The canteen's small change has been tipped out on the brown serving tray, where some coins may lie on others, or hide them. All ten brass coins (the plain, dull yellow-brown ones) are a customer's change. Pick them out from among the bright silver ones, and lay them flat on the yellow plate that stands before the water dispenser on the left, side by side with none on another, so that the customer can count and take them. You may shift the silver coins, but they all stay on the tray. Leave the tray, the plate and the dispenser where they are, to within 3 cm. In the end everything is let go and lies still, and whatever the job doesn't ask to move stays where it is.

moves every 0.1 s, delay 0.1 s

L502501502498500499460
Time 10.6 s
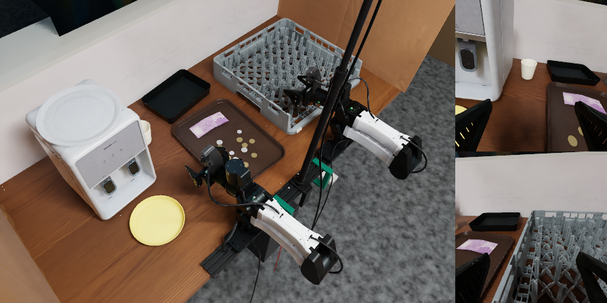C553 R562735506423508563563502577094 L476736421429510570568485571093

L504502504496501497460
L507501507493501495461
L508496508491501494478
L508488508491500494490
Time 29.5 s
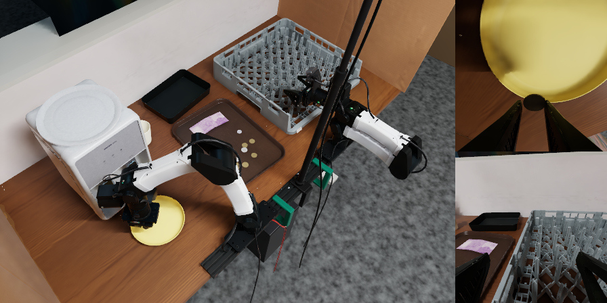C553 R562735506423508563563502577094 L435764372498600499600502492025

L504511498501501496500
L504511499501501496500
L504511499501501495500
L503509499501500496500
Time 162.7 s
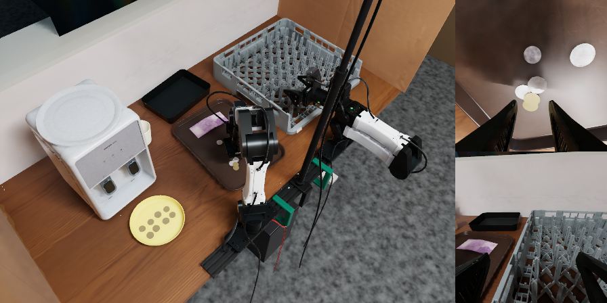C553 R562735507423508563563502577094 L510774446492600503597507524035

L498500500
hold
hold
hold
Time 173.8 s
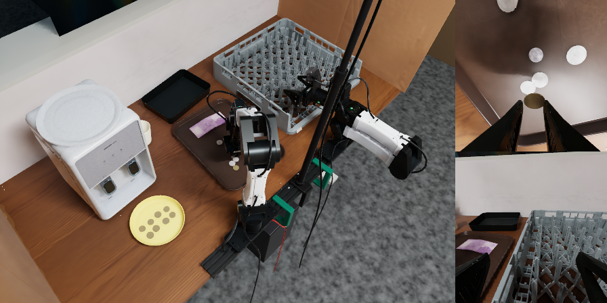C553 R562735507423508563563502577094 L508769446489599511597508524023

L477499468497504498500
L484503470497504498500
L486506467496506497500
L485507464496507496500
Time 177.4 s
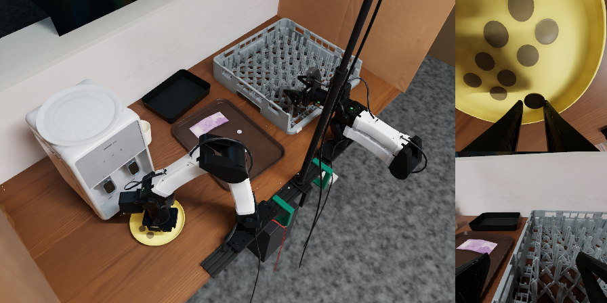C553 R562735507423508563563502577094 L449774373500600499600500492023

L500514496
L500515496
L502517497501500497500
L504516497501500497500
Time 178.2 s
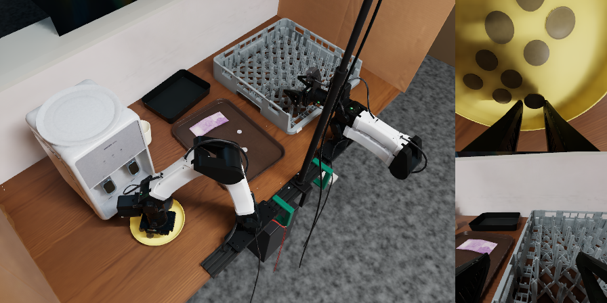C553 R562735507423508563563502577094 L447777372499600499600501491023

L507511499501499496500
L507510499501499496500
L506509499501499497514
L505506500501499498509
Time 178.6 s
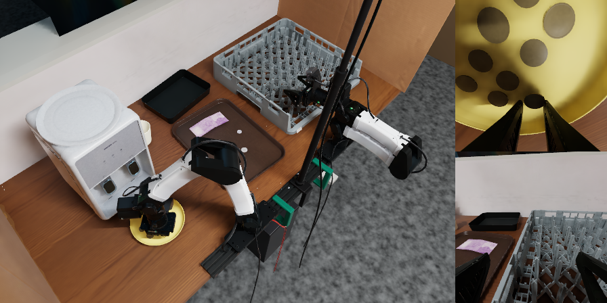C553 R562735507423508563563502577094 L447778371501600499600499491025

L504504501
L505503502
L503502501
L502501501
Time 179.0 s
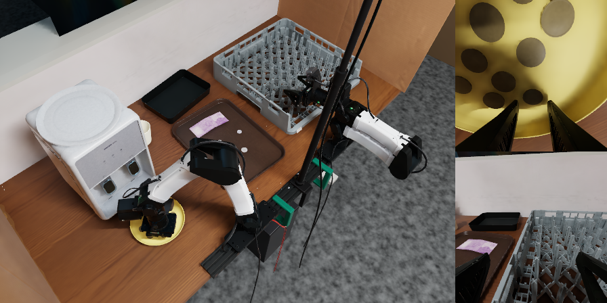C553 R562735507423508563563502577094 L448779371502600499600498492032

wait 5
L498496501501500502500
L496491501500500504500
L492484501500500508500
L488476500500500511500
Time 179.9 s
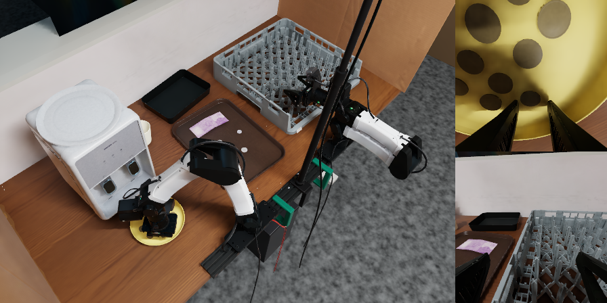C553 R562735507423508563563502577094 L449780371502600499600498492032

L494469507500498510500
L502467515500497507500
L512473526501494503500
L518479534501492502500
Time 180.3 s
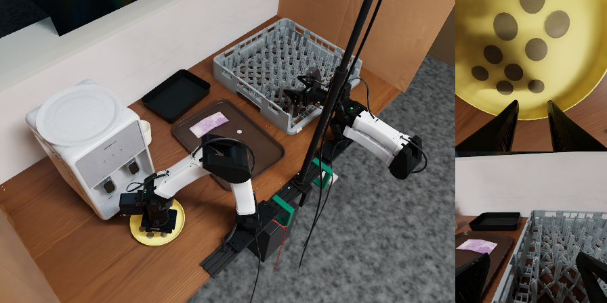C553 R562735507423508563563502577094 L448772373495600499600505494032

L514486527501492501500
L514489526501491501500
L516491528501490501500
L520492533501489501500
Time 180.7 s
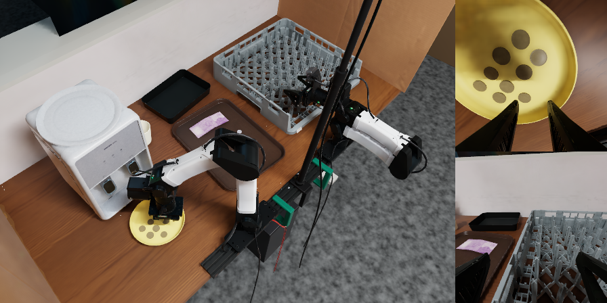C553 R562735507423508563563502577094 L453770382496600500600504499032

L520492534501488502500
L519493532501488501500
L520493531501488501500
L519493530501488501500
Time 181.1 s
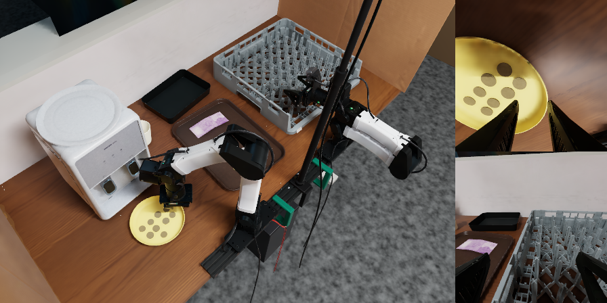C553 R562735507423508563563502577094 L461769394497600501600503507032

L519493530501488501500
L518494530501487501500
L519494530501487501500
L519494529501487501500
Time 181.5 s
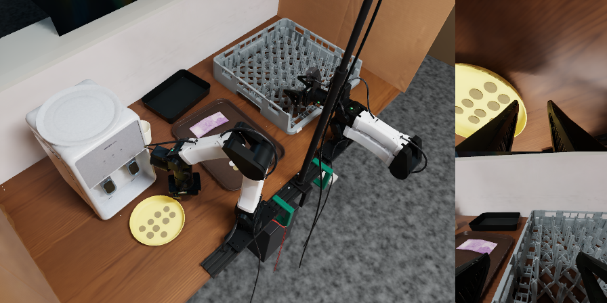C553 R562735507423508563563502577094 L466769403498600501599502514032

L519493529501487501500
L519494530502487501500
L520494531502487501500
L520494532502487501500
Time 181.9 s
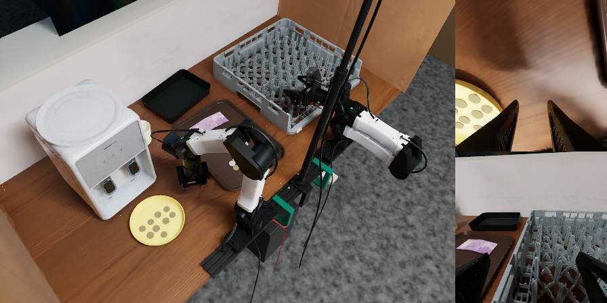C553 R562735507423508563563502577094 L474769414498600501597501524032

L521494534502487500500
L521494536502486500500
L520493539502486500500
L519492542503485501500
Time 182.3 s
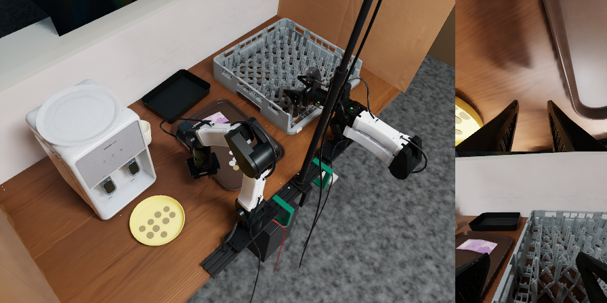C553 R562735507423508563563502577094 L481770422500600501595500531032

L520492543504485501500
L514492531503488501500
L516495530503488501500
L520496532504488501500
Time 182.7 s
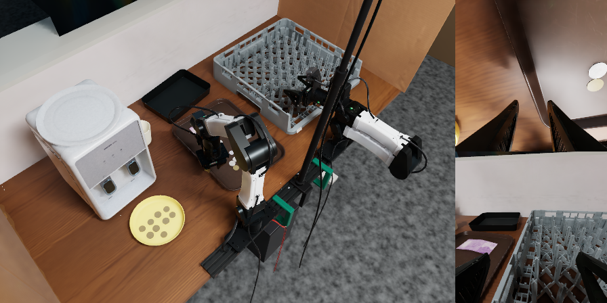C553 R562735507423508563563502577094 L489770431501600501592499540032

L517496528504490502500
L519498525504489502500
L520499523504490502500
L522501521503491501500
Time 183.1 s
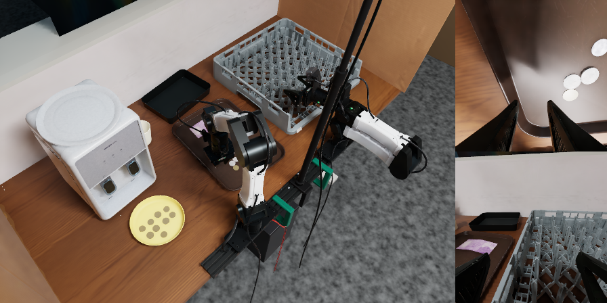C553 R562735507423508563563502577094 L496771438501600502588498547032

L520503514502491501500
L517503510502492501500
L516504506502493501500
L514504503501494501500
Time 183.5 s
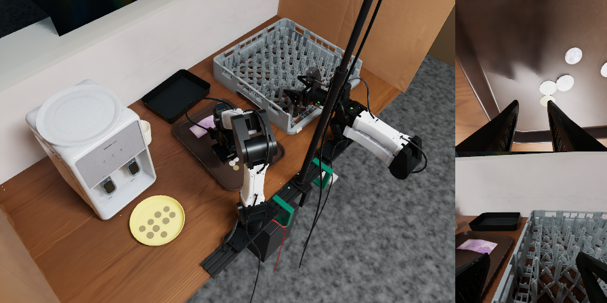C553 R562735507423508563563502577094 L502773442501600505585497553032

L512503503500495501500
L509501503501496501500
L508502503501497501500
L508502502
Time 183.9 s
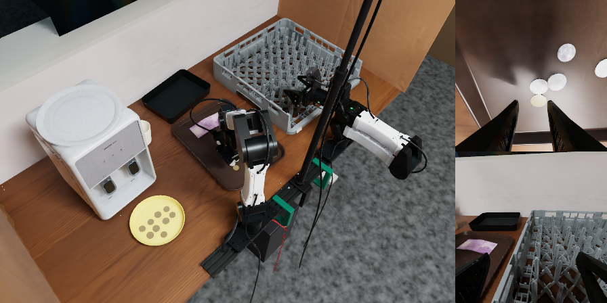C553 R562735507423508563563502577094 L506774442501600505583497556032

L509502502
L509502502501498501500
L506501502
L504499502
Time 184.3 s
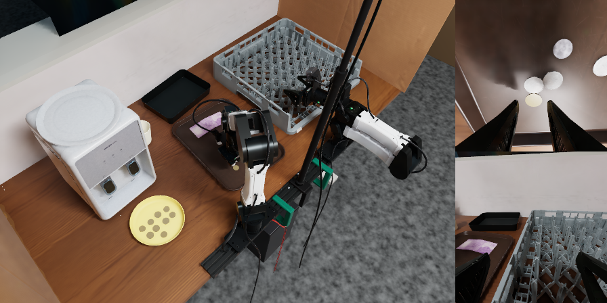C553 R562735507423508563563502577094 L508775442501600505582496557032

L502498503
L502498503
L502499503
L502499503
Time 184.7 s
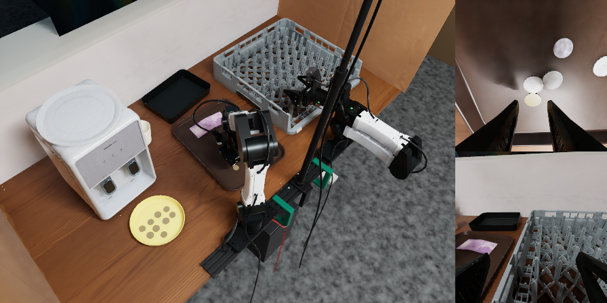C553 R562735507423508563563502577094 L508775442501600505581496558032

L501499502
hold
hold
hold
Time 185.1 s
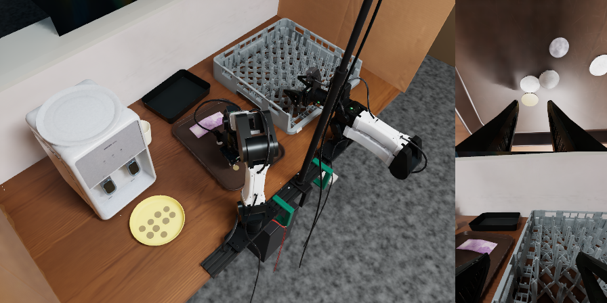C553 R562735507423508563563502577094 L509775442501600505581496558032

hold
L500503497498500501500
L500507494496500501500
L500507494496500501500
L499510492495500501500
L498511492495500501500
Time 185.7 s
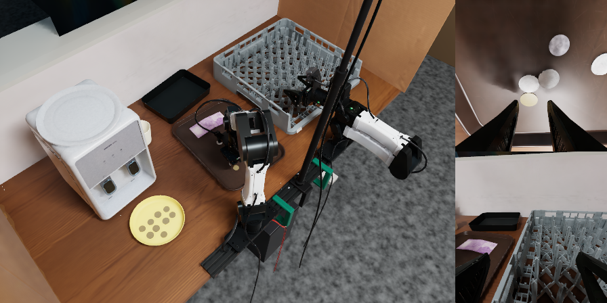C553 R562735507423508563563502577094 L510776442501600504581497558032

L498511492495500501500
L498511493495500501500
L498510494495500501500
L498508495496500501500
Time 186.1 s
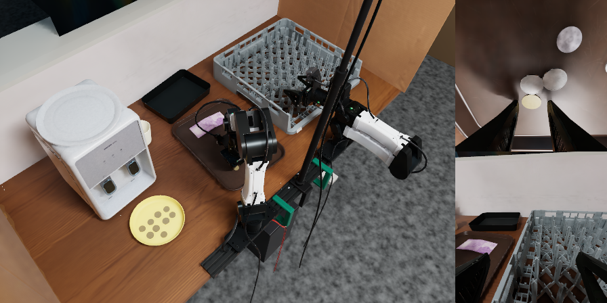C553 R562735507423508563563502577094 L510779440501600500581499558032

L498507495497500501500
L498507495497500501500
L498507495497500501500
L498507495497500501500
L498507495497500501500
L498507495497500501500
L498506495497500501500
L498507495497500501500
L498507495497500501500
L498507495497500501500
L498507495497500501495
L498506495497500501495
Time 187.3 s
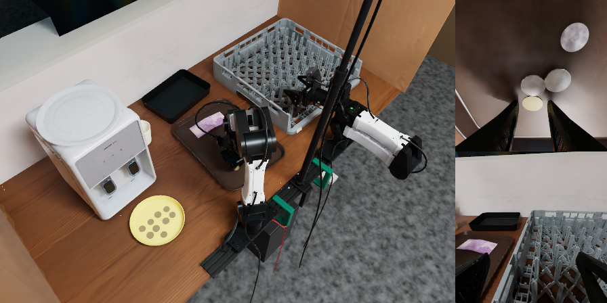C553 R562735507423508563563502577094 L510780440502600499581499558030

L497507494496500501492
L497507494496500501492
L496506494496500502494
L496506493496500502500
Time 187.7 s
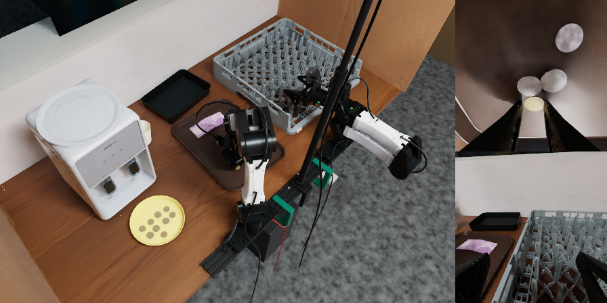C553 R562735507423508563563502577094 L510780441502600499581498558023

L496506493496500502500
L496506493496500502500
L495499497499500502506
L495492501502500502500
L495483505506500503500
L495475508510500503500
L495470510512500503500
L496471509511500502500
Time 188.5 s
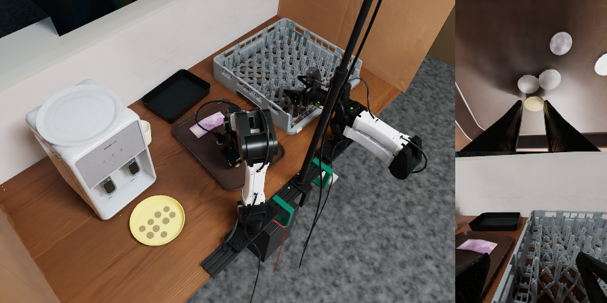C553 R562735507423508563563502577094 L510775443500600507582495558023

L497481504506500501500
L498488501503500501500
L499492501
L499492501
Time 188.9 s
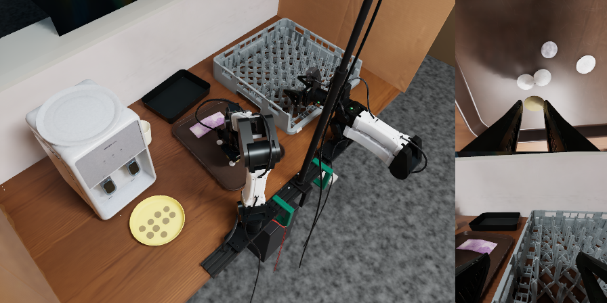C553 R562735507423508563563502577094 L510772444500599511582494558023

L498492501
L497492501
L498493502
L499495502
L499497502
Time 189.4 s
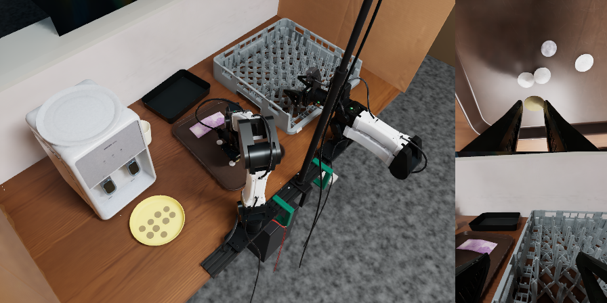C553 R562735507423508563563502577094 L510771444500599512582493557023

L499498502
L499498502
L499498502
L499498502
L499498503
L499498502
L499499502
hold
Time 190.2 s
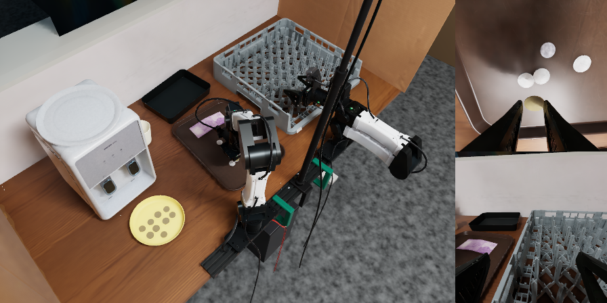C553 R562735507423508563563502577094 L509770444499599513582493557023

hold
L496499495500502500500
L491498489500503500500
L483497478499507500500
L478499468497510500500
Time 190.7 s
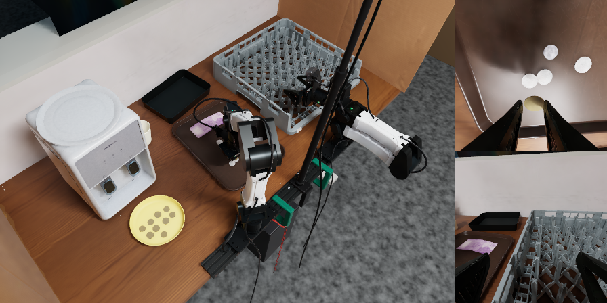C553 R562735507423508563563502577094 L507768443498599514582493557023

L485504469496511499500
L486506468496513498500
L485507465496514498500
L489507468496513497500
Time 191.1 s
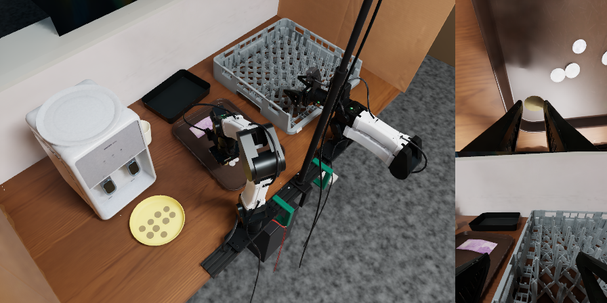C553 R562735507423508563563502577094 L498766435497599512585496552023

L490507469496514497500
L488507467497515496500
L485508464497515496500
L486508465497517497500
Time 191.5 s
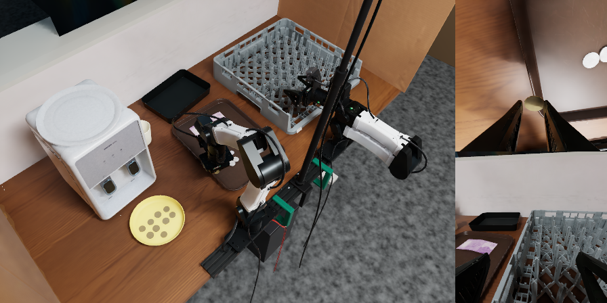C553 R562735507423508563563502577094 L488766424497600509590499544023

L489509468497517496500
L490509469498517496500
L490509470498516496500
L491510471498516496500
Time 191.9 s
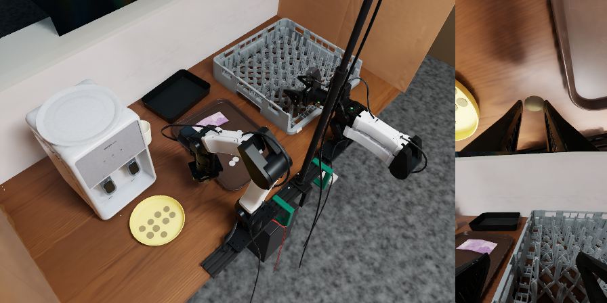C553 R562735507423508563563502577094 L481766415497600507594500535023

L492510473498516496500
L492510473498515495500
L492510473498515495500
L490510475498515495500
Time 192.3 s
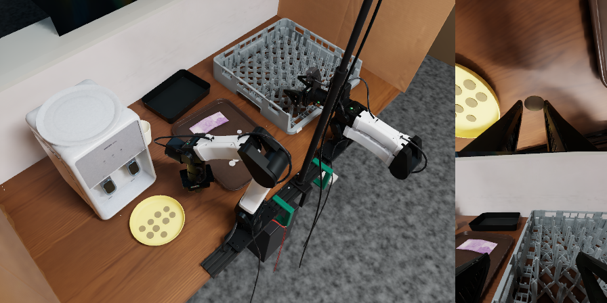C553 R562735507423508563563502577094 L475766406497600505597501525023

L487508477499515496500
L484506477499514497500
L482505477499514498500
L482505476499514498500
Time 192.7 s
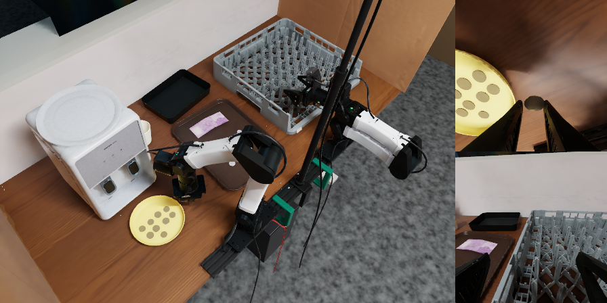C553 R562735507423508563563502577094 L469767397499600503599500516023

L482507474499515498500
L481508473498515498500
L481512473498515497500
L481514475499515498500
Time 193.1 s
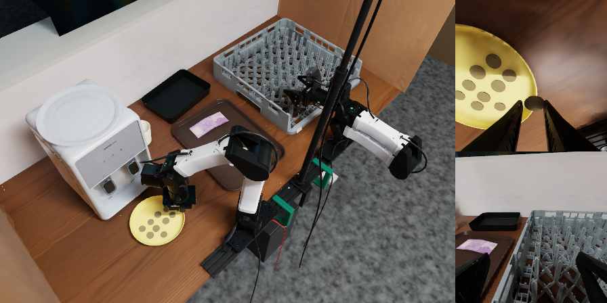C553 R562735507423508563563502577094 L461768387501600501600499504023

L485513481499512498500
L489516487500511499500
L491518491500508499500
L494520492500506498500
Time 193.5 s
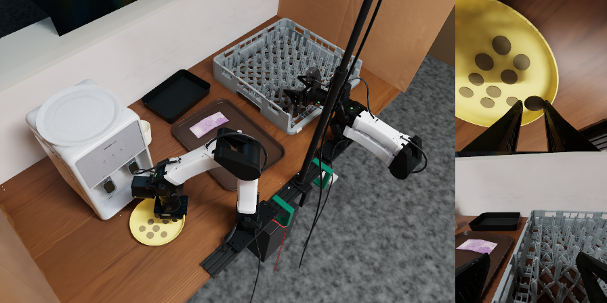C553 R562735507423508563563502577094 L457771381500600499600500495023

L498519493501505497500
L499517494501504497500
L501514496501503497500
L502515498501503497500
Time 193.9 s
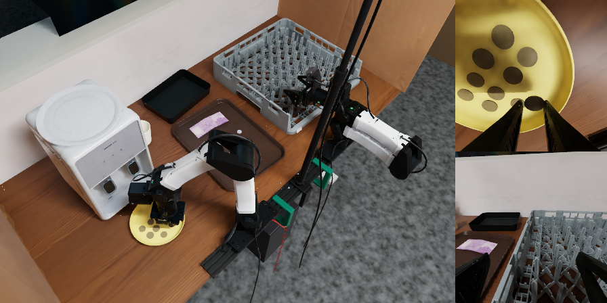C553 R562735507423508563563502577094 L454774379500600499600500491023

L502516499501502498500
L503517499501502497500
L506518499501501496500
L508516499501501495500
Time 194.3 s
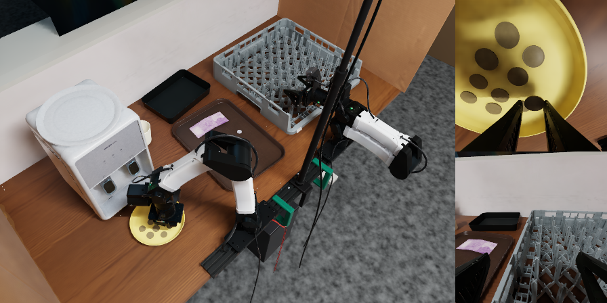C553 R562735507423508563563502577094 L452776378498600499599502489023

L509514500501500496500
L510512500501500496500
L510512500501500496500
L511512501501500495500
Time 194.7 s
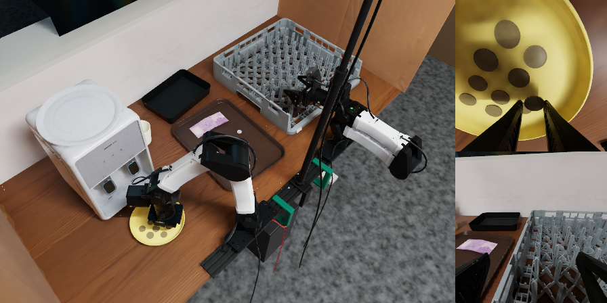C553 R562735507423508563563502577094 L452777378498600499599502488023

L511512501502500495500
L510510500501500496514
L506507500501500498509
L502503501
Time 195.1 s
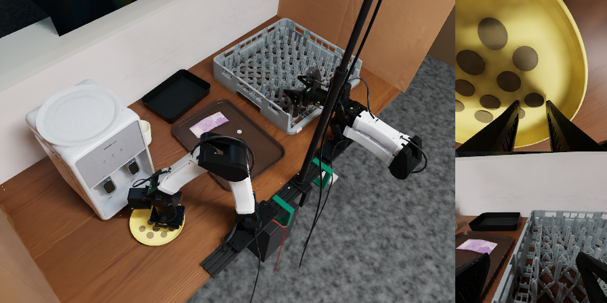C553 R562735507423508563563502577094 L454779378501600498599499488034

L501502502
L501501502
hold
hold
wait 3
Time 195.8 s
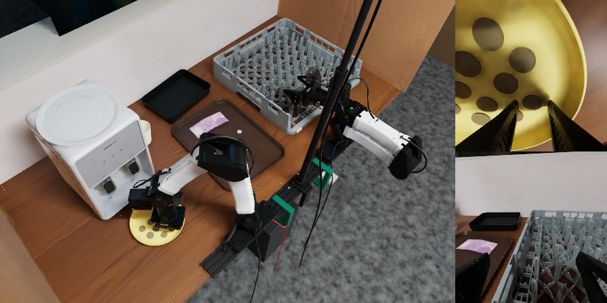C553 R562735507423508563563502577094 L454780378502600499599498488032

hold
L498495501501500502500
L495491501501500504500
L491483501501500508500
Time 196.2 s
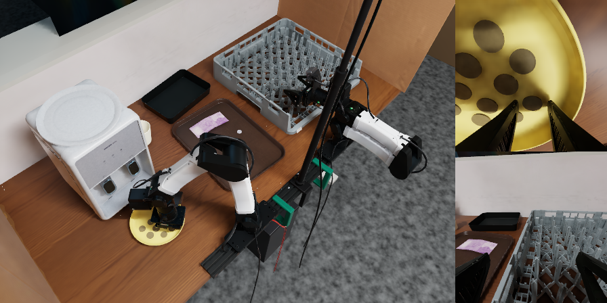C553 R562735507423508563563502577094 L454780378502600499599498488032

L488476501501500511500
L492469504500500510518
L499467507500500507518
L509466517500500504508
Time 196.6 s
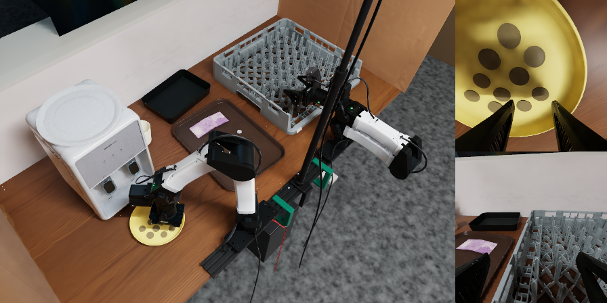C553 R562735507423508563563502577094 L453774379495600500599505488045

L513463527500500504500
L514465533500499505500
L514469533500497505500
L507478521500496505500
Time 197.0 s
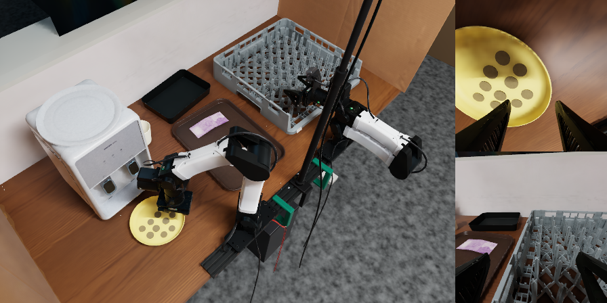C553 R562735507423508563563502577094 L460766387495600501599505485050

L507481518499495504500
L509482517499496504500
L508482517499497504500
L506483514499496505500
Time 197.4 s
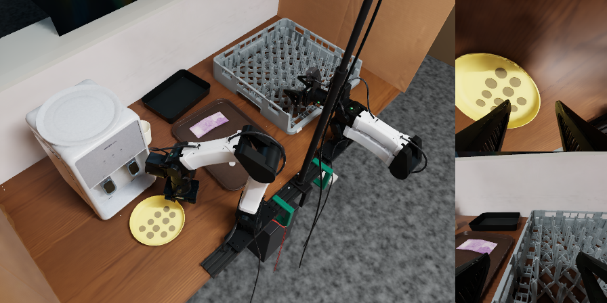C553 R562735507423508563563502577094 L465762395494600502599506486050

L505485511498496504500
L504485510498497504500
L501486508498497504500
L499485507499497505500
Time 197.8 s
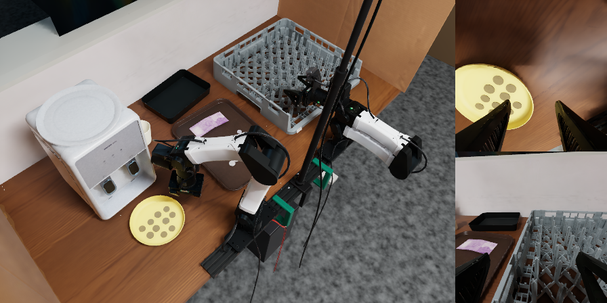C553 R562735507423508563563502577094 L468761398496600502599505487050

L497485505499497506500
L497485505499498506500
L498485506499499505500
L498485506498499505500
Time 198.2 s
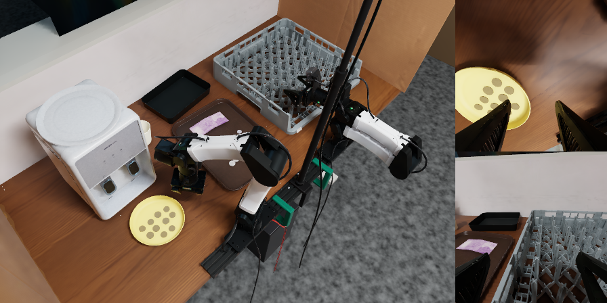C553 R562735507423508563563502577094 L470760401496600502599504488050

L496485505499499506500
L493485503499498506500
L492486501499498506500
L492487501499499506500
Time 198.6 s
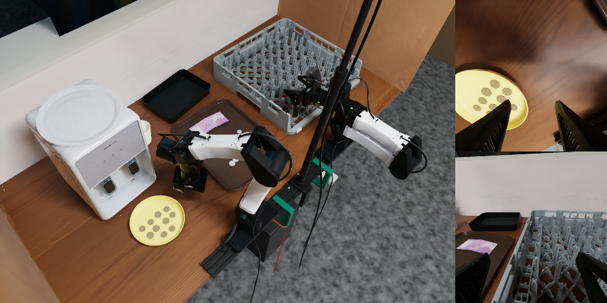C553 R562735507423508563563502577094 L471759401496600501599504488050

L492487501499499506500
L493487501499500506500
L494489501499499505500
L496494500
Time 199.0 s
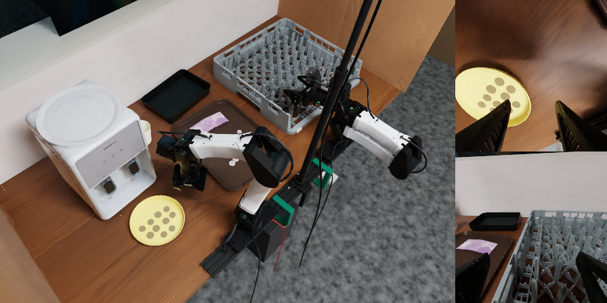C553 R562735507423508563563502577094 L469757402492600501599508488050

L498498500
hold
hold
hold
